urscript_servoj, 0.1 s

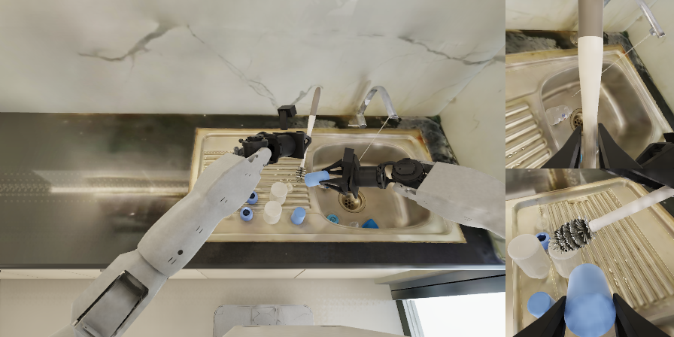R joints -42 -64 79 101 -46 -1 26, 500 -156 162, 27 80 -53, 95 -32 0, 38. L joints 19 20 -41 -97 68 37 -12, 591 -101 217, 50 -73 -47, -47 -69 56, 14. Torso joints -67. Base. Head 0 60. Camera 159 59 812, 49 0 -87, 0 -100 0
servoj([-0.7327, -1.1191, 1.3762, 1.7584, -0.8064, -0.0215, 0.4590]) # right
rq_move(148) # right
servoj([0.3328, 0.3503, -0.7162, -1.6873, 1.1806, 0.6422, -0.2114]) # left
rq_move(216) # left
set_torso([-0.067])
set_base([0.000, 0.000, 0.0000])
set_head([0.0000, 1.0548])

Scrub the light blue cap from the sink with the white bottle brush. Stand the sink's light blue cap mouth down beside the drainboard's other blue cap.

servoj([-0.7327, -1.1162, 1.3766, 1.7562, -0.8061, -0.0176, 0.4616]) # right
rq_move(255) # right
servoj([0.3324, 0.3463, -0.7171, -1.6886, 1.1959, 0.6392, -0.2220]) # left
rq_move(255) # left
set_base([0.000, 0.000, -0.0003])
